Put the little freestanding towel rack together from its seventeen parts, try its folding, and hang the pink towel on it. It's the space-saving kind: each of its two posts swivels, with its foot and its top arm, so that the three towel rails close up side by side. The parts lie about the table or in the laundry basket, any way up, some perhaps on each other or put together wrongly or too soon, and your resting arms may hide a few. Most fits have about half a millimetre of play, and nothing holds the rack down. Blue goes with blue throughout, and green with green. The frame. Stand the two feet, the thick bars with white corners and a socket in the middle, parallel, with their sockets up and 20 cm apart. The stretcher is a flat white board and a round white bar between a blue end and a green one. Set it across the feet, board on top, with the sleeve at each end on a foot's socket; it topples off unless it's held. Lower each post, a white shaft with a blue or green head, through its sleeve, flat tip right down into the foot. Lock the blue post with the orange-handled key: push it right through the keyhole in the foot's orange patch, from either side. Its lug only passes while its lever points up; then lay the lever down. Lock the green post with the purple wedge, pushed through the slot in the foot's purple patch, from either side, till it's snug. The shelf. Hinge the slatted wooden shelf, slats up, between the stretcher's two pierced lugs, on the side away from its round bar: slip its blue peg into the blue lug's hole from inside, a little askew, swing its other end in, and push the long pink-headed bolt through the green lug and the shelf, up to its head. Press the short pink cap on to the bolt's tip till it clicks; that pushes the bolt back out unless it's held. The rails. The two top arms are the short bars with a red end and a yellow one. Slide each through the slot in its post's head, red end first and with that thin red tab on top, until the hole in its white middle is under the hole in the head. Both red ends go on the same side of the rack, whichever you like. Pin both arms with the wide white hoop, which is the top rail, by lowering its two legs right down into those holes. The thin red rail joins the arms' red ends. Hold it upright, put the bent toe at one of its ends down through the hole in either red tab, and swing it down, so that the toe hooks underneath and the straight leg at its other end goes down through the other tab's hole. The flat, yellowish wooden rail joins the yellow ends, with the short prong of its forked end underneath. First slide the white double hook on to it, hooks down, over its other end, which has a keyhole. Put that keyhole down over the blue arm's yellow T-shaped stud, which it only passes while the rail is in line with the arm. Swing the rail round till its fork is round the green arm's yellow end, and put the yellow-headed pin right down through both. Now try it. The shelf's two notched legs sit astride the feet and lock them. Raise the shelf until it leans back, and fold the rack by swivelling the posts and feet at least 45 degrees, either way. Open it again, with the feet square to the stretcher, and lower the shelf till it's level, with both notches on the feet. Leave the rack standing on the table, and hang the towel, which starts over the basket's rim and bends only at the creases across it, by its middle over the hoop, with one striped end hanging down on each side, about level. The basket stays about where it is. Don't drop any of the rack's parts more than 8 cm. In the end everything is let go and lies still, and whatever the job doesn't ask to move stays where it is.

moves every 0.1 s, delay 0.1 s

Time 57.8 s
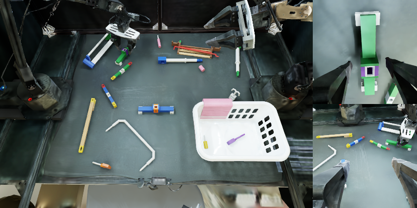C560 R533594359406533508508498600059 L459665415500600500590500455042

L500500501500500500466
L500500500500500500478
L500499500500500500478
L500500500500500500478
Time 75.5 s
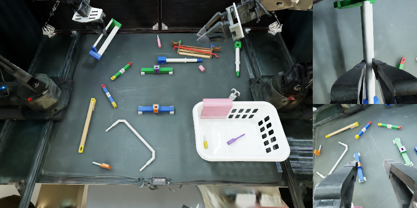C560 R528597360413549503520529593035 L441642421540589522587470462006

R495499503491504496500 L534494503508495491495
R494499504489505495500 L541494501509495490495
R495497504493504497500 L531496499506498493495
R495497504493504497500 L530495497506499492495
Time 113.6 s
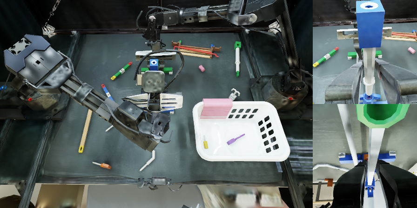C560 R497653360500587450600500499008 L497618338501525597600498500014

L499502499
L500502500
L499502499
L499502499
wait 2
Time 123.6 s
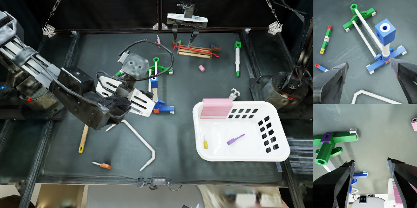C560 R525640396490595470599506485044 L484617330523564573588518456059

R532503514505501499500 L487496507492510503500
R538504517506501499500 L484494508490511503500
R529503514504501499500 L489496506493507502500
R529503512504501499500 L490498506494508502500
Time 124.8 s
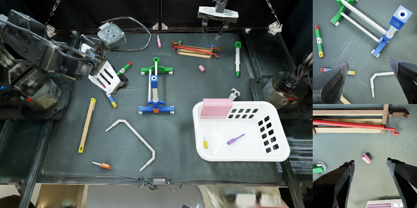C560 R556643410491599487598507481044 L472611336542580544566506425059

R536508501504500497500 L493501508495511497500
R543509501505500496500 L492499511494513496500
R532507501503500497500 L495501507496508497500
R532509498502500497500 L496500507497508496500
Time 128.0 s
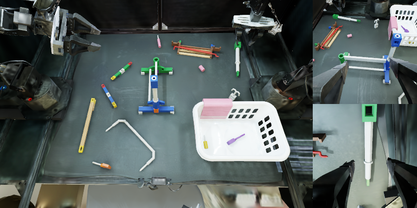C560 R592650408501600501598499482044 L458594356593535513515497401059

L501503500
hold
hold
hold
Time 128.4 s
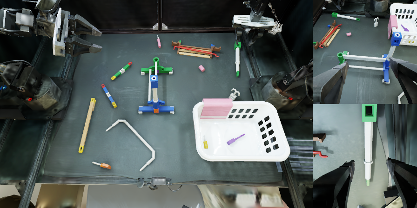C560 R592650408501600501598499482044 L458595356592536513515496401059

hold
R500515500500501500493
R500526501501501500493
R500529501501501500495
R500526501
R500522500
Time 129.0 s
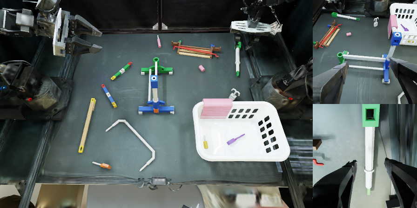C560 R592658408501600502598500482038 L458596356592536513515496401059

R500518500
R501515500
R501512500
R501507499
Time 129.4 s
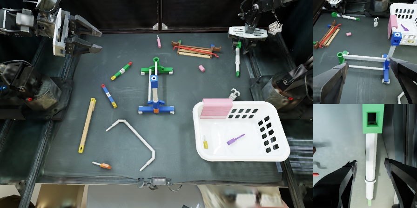C560 R592664408501600502598500482038 L458596356592536513515496401059

R501506500
R501507500
R501508500
R501509500
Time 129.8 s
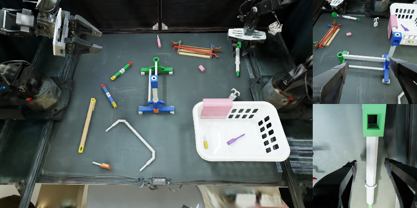C560 R592666409501600502598500482038 L458596356592536513515496401059

R501506500
R501503500
hold
hold
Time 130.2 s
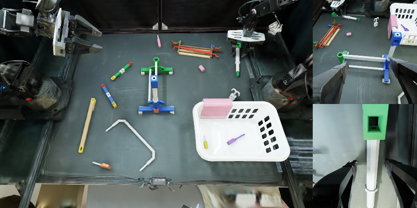C560 R592668409501600502598500482038 L458596356592536513515496401059

hold
hold
hold
hold
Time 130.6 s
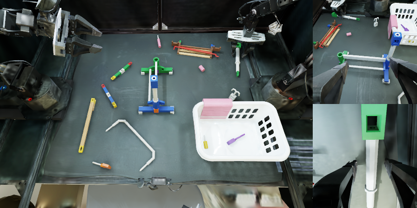C560 R593668408501600502598500481038 L458596356592536513515496401059

R500500500501500500463
R500500500500500500463
R500499500500500500477
R499499501501500500487
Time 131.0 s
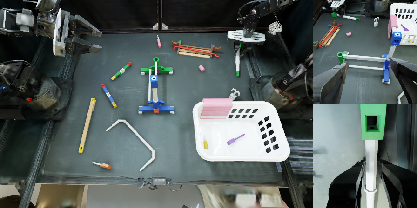C560 R593669408501600502598499481014 L458596356592536513515496401059

R499499500500500500487
R499499501500500500487
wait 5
R499491501 L511501511504499499500
R499482502 L521503522509497498500
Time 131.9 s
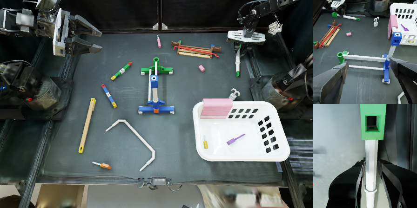C560 R593668408501600501598499480014 L459596356592536513515497401059

R499474503 L528505530510495498500
R497469504503499501490 L528509529511497498500
R496466505504498501490 L528512528510499499500
R496465506504497501490 L527514528510500500500
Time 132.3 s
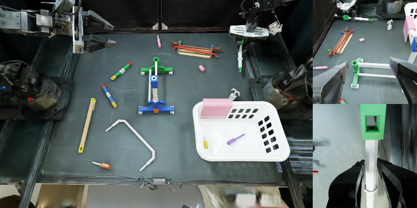C560 R593660408501600502598499480014 L468598366592532521519510402059

R489473510507494501490 L524521526508502502500
R483482514510491502490 L522523524507504502500
R478487517512489502490 L520524522506506503500
R476488518513488503490 L517528520503508504500
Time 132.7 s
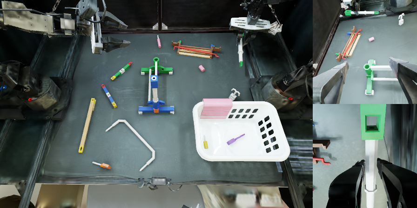C560 R590653411500600509599501486014 L476607376592533522516521403059

R475488518514488503490 L515529517502509504500
R474489517514488504490 L514529516501510504500
R472488516514488504490 L512530514498511504500
R471487515514487504490 L510531514496513504500
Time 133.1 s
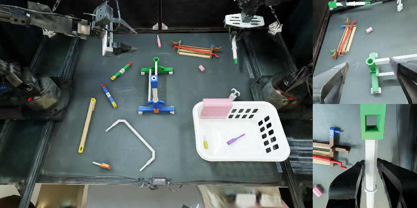C560 R582650416494597523600506498014 L481620382591540512503523403059

R473488513513488504490 L508527511495511503500
R469486514514487504490 L507526510492513502500
R464484516516485505490 L506526510490515502500
R472487511512489504490 L504514508493511500500
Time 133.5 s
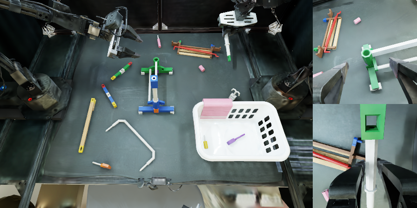C560 R573647421486592536599510513014 L483633386589546494485516402059

R470485511513489505490 L503511510493511499500
R467483513515487506490 L505510511491514498500
R472486510512489505490 L504505510493510498500
R470486508512489505490 L499506511492509498500
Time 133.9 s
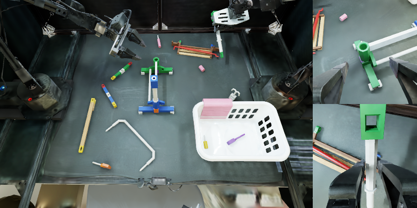C560 R563643424475585546595513527014 L484640389586545476470506405059

R465483509514487506490 L497509510490512498500
R470487506511489505490 L496506510492509498500
R468486504511489505490 L498498507496504498500
R464483505513487506490 L501493502
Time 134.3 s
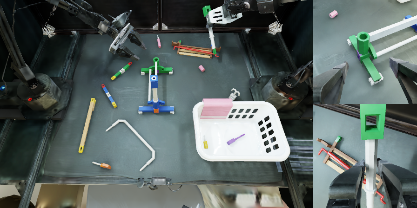C560 R554639426465577553591514540014 L482645392582541461459497409059

R468485503511489505490 L503492500
R467483502512488506490 L503492500
R462481501513487508490 L503492500
R467483500510489507490 L502492501
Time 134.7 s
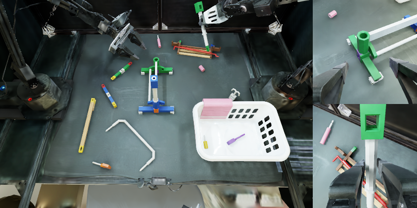C560 R544635427453567557584514553014 L482645392582541460458496409059

R466482497510488507490 L502493501
R463480495512487508490 L501494501
R468483495510488507490 L501495500
R467482492510488508490 L501498500
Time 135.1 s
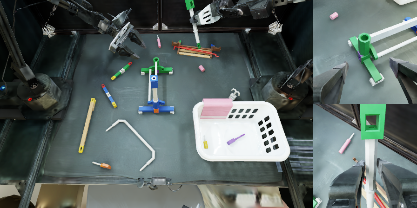C560 R534630426440557557575513565014 L483644392583540460458497409059

R464480490511487508490
R468483490509488507490
R467482487509487508490
R466481484510486509490
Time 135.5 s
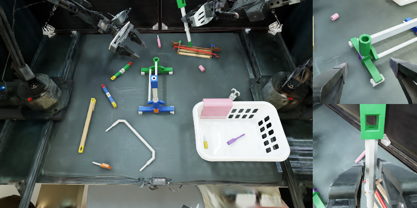C560 R524626423429546553564512576014 L483644393583540461458497409059

R471483485508488508490
R471482481508487508490
R469481478509485509490
R473483481508488508490
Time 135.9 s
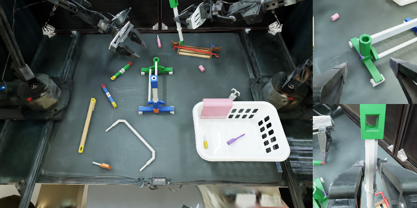C560 R515621418418535545551509585014 L483644393583540461458497409059

R473483477507487509490
R472481473508485510490
R476482476507487509490
R477484473506487509490
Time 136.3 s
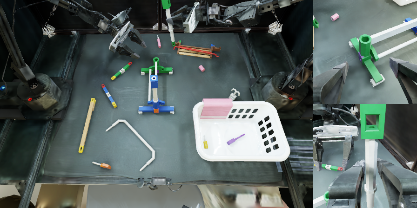C560 R507617410409524534537507593014 L483644393583540461458497409059

R477483469506485509490
R480484472506487508490
R482486471505487508490
R484487472505488509490
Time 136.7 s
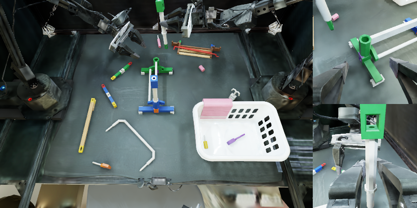C560 R500614401403514521522504597014 L483644392583540461458497409059

R486488473505488508490
R488489478504490507490
R491495483503492505490
R493498486502494505490
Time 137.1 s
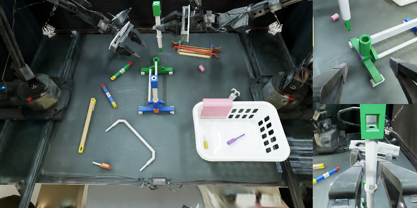C560 R497612393401507510510502600014 L483644392583540461458497409059

R494500487502495504490
R495501488501496504490
R496502489501496503490
R497502489501496503490
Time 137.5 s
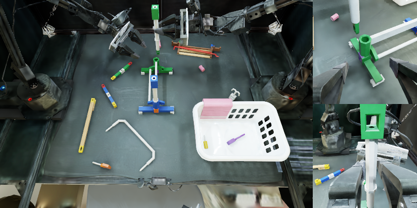C560 R495612390400503505505501600014 L483644392583540461458497409059

R497504489501496503490
R498503490501497503490
R499502491
R500501494
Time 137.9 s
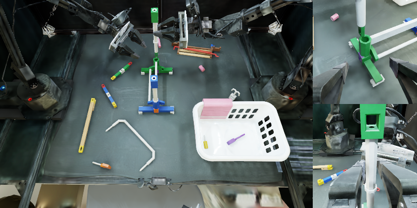C560 R494613388400500501501500600014 L483644392583540461458497409059

R500500495
R500500496
R500501496
R500500496
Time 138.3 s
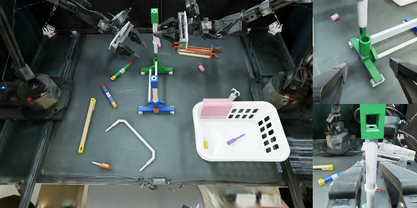C560 R494614388400500501501500600014 L483644392583540461458497409059

R500500496
hold
hold
hold
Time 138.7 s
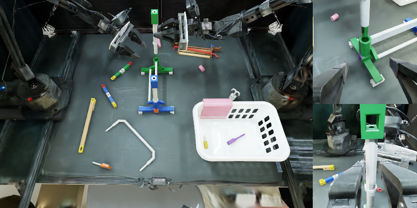C560 R494614387400500501501500600014 L483644392583540461458497409059

R500502500
R500503499500499499490
R500506498
R500508499
R501509501
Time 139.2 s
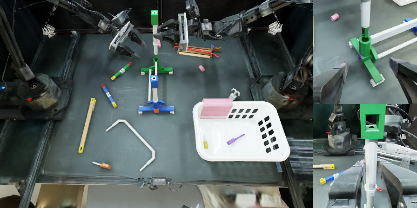C560 R494615386400500500500499600014 L483644392583540461458497409059

R501509501
R500507501
R500508501
R500506501
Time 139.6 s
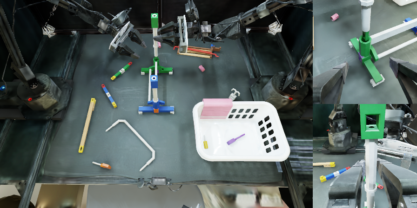C560 R494617386400500499499499600014 L483644392583540461458497409059

R501504502
hold
R501501502
hold
R501502501
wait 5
R500505500
R500510500
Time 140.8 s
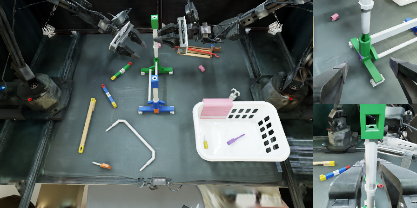C560 R494618386400500499499499600014 L483644392583540461458497409059

R500512501
R500511501
R500510502
R500509501
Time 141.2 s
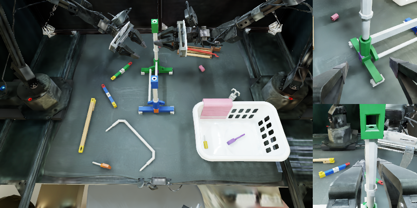C560 R494622386400501499499500600014 L483644392583540461458497409059

R500508501
R500507502
R500505501
R500506501
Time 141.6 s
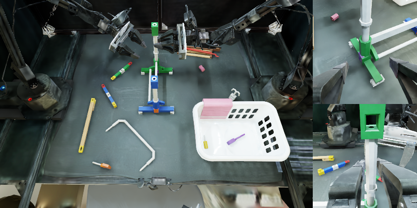C560 R494626386400501499499500600014 L483644392583540461458497409059

R500506502
R500505502
R501501502
hold
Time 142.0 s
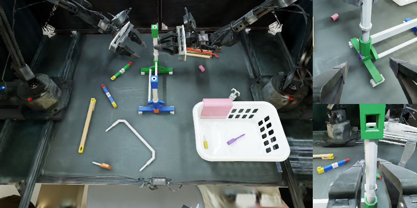C560 R494628386400501499499500600014 L483644392583540461458497409059

hold
R500499502
hold
hold
R500498502
R500498501
R500498501
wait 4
R500500501
R501501502500500502490
R501503502
R501506501
R501508502
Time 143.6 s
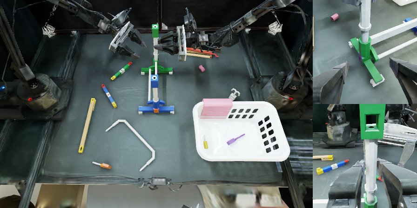C560 R494628387400499499499499600014 L483644392583540461458497409059

R501508501
R501507501
R501505501
R500505501
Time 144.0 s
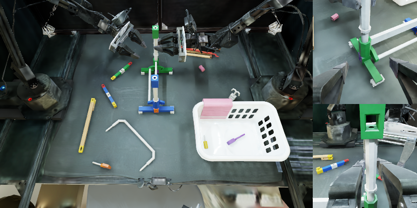C560 R494629387400498499499499600014 L483644392583540461458497409059

R500505501
R500504501
R500504501
R500505501
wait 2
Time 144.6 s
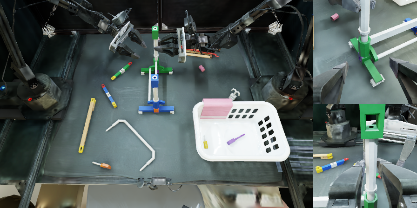C560 R494630387400499499499500600014 L483644392583540461458497409059

hold
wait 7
R500503500
R500507500
R500506500
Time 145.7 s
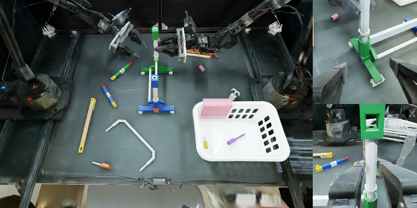C560 R494631387400499499499500600014 L483644392583540461458497409059

R500505499
R500506499
R500506500
R500505500
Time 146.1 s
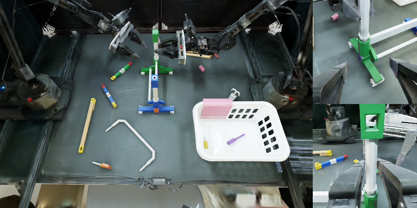C560 R494634387400499499499500600014 L483644392583540461458497409059

R500505500
R500502500
hold
hold
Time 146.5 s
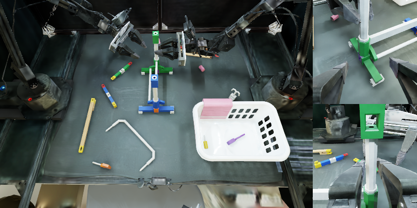C560 R494635387400499499499500600014 L483644392583540461458497409059

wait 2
R499501499500500500514
R500501500500500499510
R499500500500500500507
R499499498
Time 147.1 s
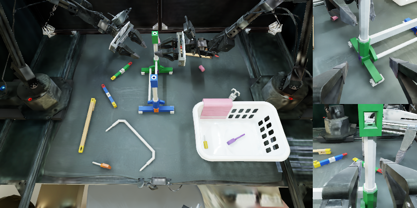C560 R494635387400499500500500600024 L483644392583540461458497409059

R500498499
R500498498
R500499498
R499498499
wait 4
R513500500
R527500500
R533494505503504498500
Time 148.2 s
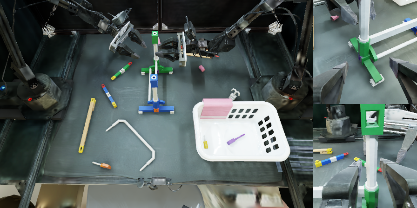C560 R496636387400499499499500600024 L483644392583540461458497409059

R531487510507508497500
R520476514511512496536 L510478497502495501486
R511472517512515494536 L519458494504491502486
R510465516511518492523 L524441488505490499492
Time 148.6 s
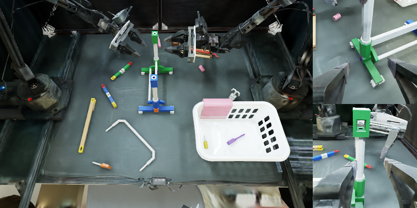C560 R505629392400502510509490599045 L484640393584541464462496408050

R511461512509519491506 L524435486505489497500
R518460504504517491500 L522433489504488494500
R522461498500516490500 L522433491504487492500
R528465486496512490500 L524432493504485490500
